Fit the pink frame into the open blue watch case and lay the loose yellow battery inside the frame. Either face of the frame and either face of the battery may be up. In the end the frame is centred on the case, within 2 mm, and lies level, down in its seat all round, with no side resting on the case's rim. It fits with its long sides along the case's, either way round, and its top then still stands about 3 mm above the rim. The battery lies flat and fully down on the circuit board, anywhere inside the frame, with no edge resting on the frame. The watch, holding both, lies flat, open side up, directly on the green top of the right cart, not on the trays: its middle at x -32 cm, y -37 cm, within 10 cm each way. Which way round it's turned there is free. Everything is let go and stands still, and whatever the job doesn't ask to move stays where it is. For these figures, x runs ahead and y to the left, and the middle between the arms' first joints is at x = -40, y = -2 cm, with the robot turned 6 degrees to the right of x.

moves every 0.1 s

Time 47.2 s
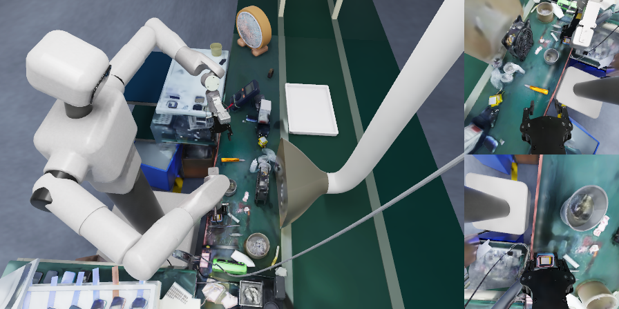C556 R486770358499600507600500507044e447672293 L492742432518587453407500464057e423662512

R499501499500500500492
R499501499500500500492
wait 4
R499494499
R499488499
R492468491
R485451483500502499490
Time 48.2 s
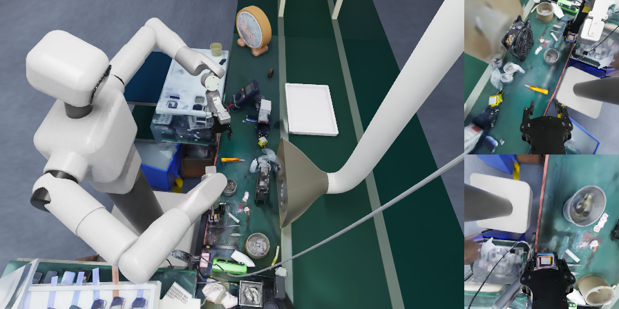C556 R482763355498600506600501507044e444668289 L492742432518587453407500464057e423662512

R479446473
R475450468501502499490
R467465460
R462477455500503499490
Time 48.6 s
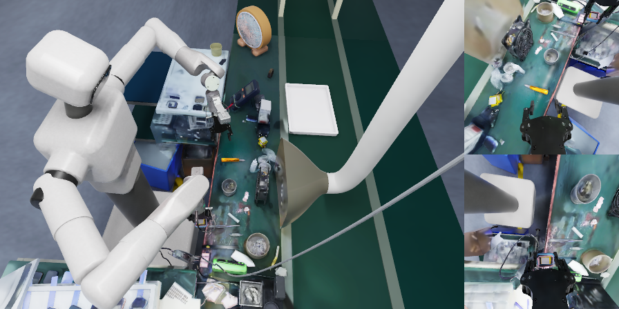C556 R470748342499600507600501505044e430658275 L492742432518587453407500464057e423662512

R457489452500503499490
R457494452501503499490e432499464
R455497452501503500490
R455498453501504500490
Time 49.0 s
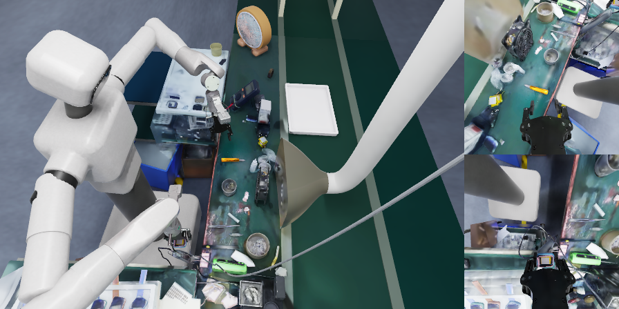C556 R453746323500600506600500503044e405657262 L492742432518587453407500464057e423662512

R456504455501504500490
R458510456501504500490
R467523467501504501490
R476534478501504501490
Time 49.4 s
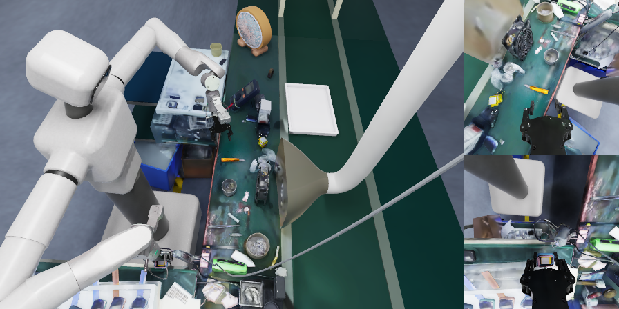C556 R439753308501600507600499499044e380660259 L492742432518587453407500464057e423662512

R484534487
R489529492
R494519496
R496513498500501501490
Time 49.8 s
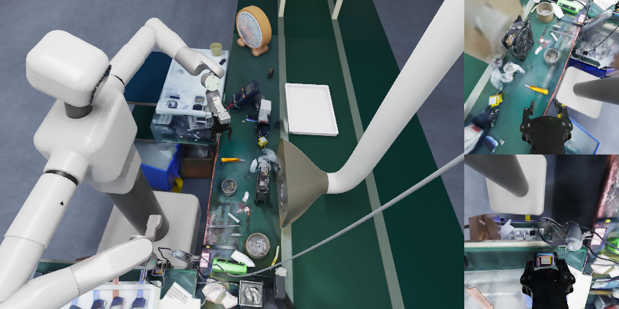C556 R436763305500600507600500498044e379660259 L492742432518587453407500464057e423662512

R498506500
R499503500
hold
hold
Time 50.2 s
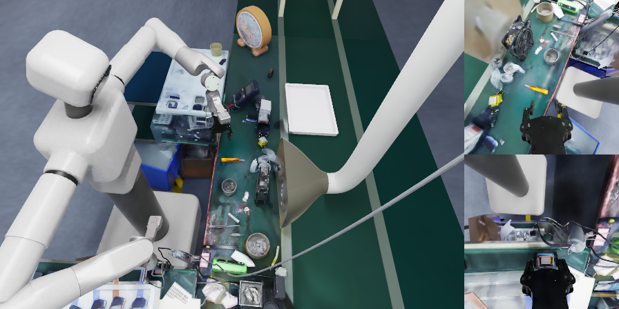C556 R436764305500600507600500497044e380660259 L492742432518587453407500464057e423662512

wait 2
R499501500
R499502499
R498503499
R498503499
R497503499
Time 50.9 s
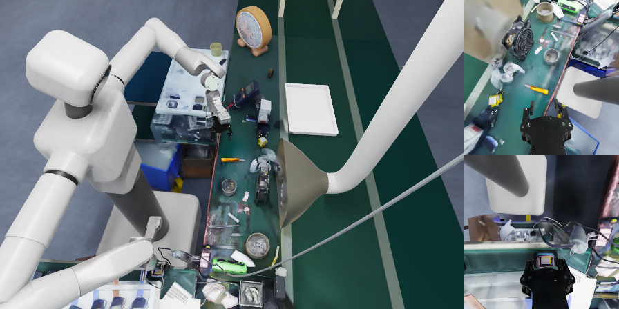C556 R435765305500600507600500497044e380660259 L492742432518587453407500464057e423662512

R497504498
R497504498
R498504499
R498504499
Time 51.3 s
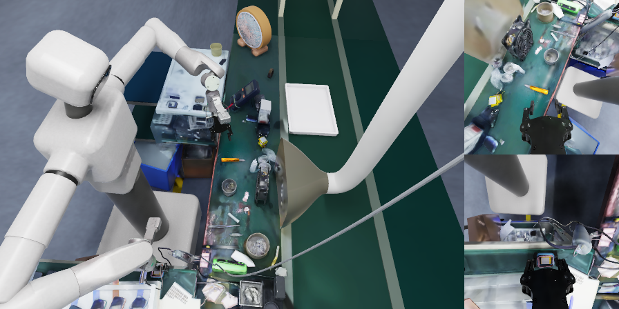C556 R434767304500600507600500497044e379660259 L492742432518587453407500464057e423662512

R498504499
R499504500
R499504500
R499504500
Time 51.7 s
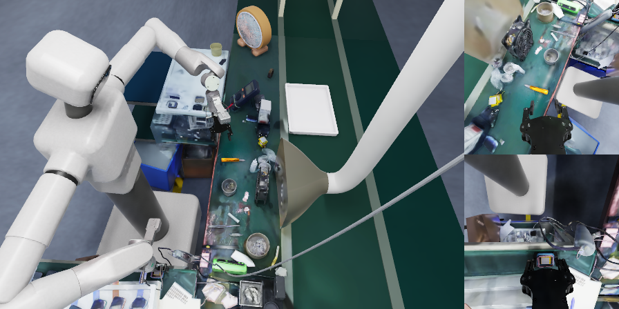C556 R434768304500600507600500497044e380660259 L492742432518587453407500464057e423662512

R499504500
R500503500
R500502500
R500502500
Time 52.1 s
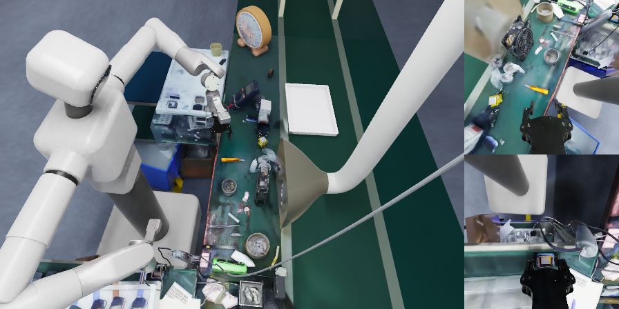C556 R434769304500600507600500497044e381660259 L492742432518587453407500464057e423662512

R499502501
R499502501
R500502500
R500500500
hold
R500499500
R499498500
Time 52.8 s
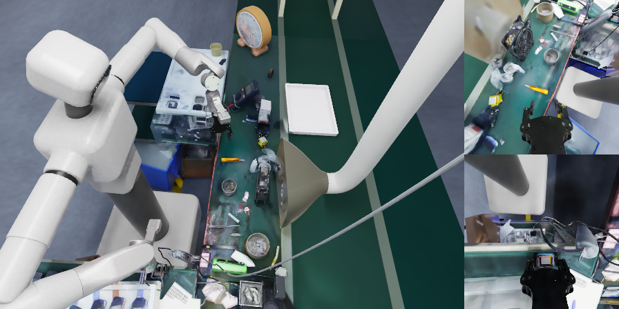C556 R434769304500600507600500497044e381660259 L492742432518587453407500464057e423662512

R499499500
R501499500
hold
hold
R501499500500500500517
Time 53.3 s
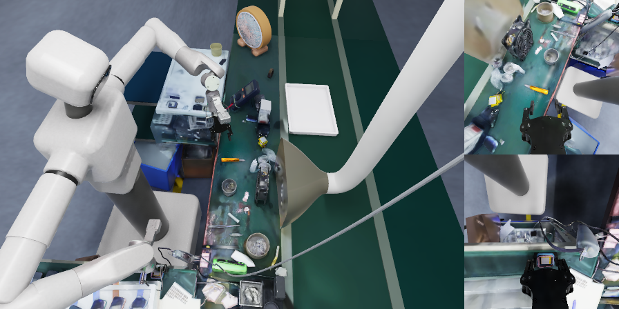C556 R433769304500600507600500497045e381660259 L492742432518587453407500464057e423662512

R500499500500500500517
R500500500500500500513
hold
hold
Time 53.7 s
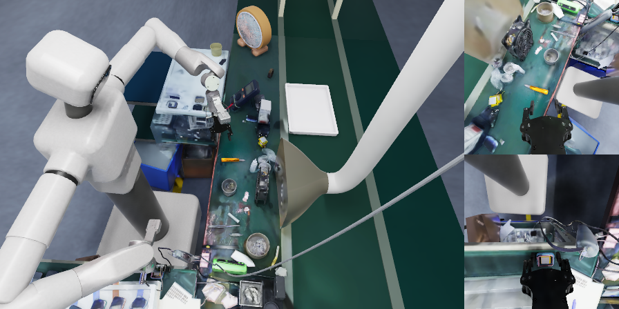C556 R433769304500600507600500497059e380660259 L492742432518587453407500464057e423662512

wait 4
R500492500
R500485500
R504479501
R505476501
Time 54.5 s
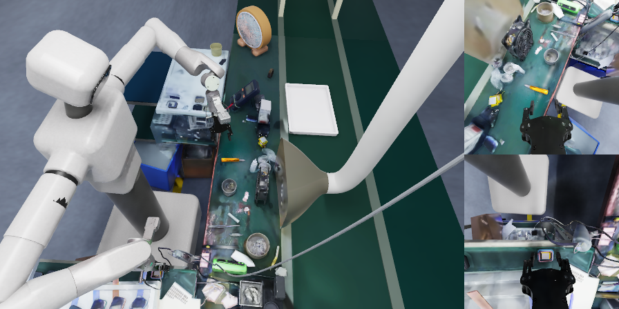C556 R433763304499600507600501497059e377660259 L492742432518587453407500464057e423662512

R507474501
R508473502
R506483501
R504494500
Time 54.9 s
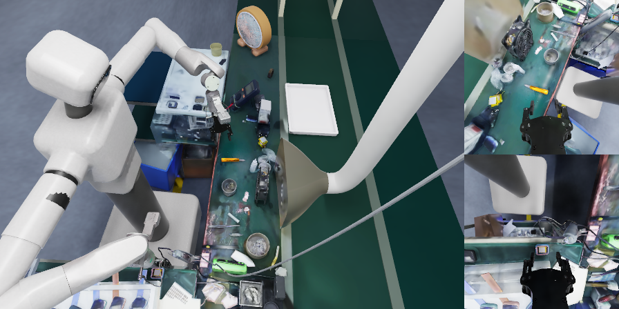C556 R435755305500600507600500497059e374660260 L492742432518587453407500464057e423662512

hold
hold
hold
hold
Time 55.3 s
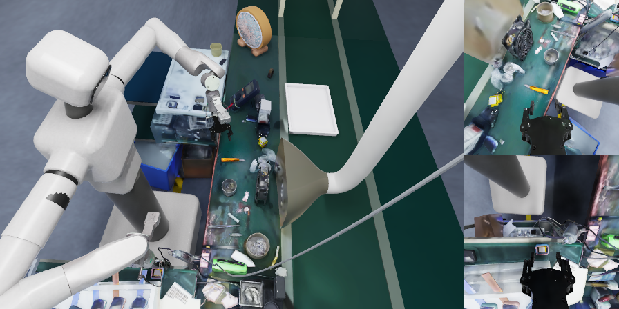C556 R436755305500600507600500497059e374660260 L492742432518587453407500464057e423662512

hold
hold
hold
hold
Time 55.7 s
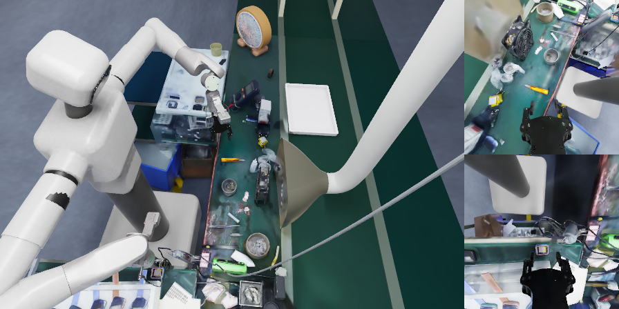C556 R436755305500600507600500497059e374660260 L492742432518587453407500464057e423662512

hold
hold
hold
hold
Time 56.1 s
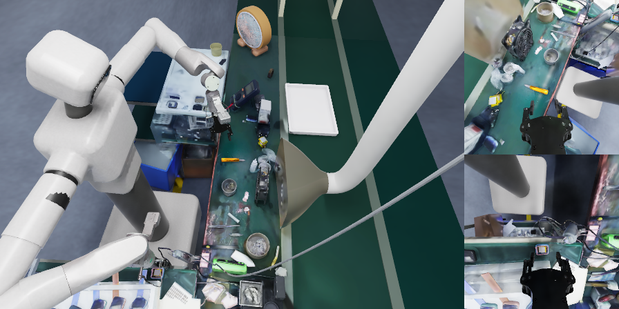C556 R436755305500600507600500497059e374660260 L492742432518587453407500464057e423662512

done
